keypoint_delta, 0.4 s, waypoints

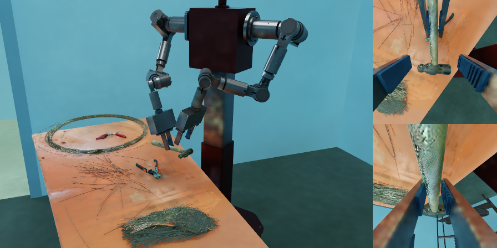R -80 668 1523, 27 94 -20, 58 0 81, 22. L -17 611 1478, -31 93 22, 58 0 82, 74. Base. Head -33 57. Camera 839, 0 34 94, 100 0 0

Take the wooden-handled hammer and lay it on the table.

R501500500513500517488500481 L499503501495500493504500505 B500500500 E501500
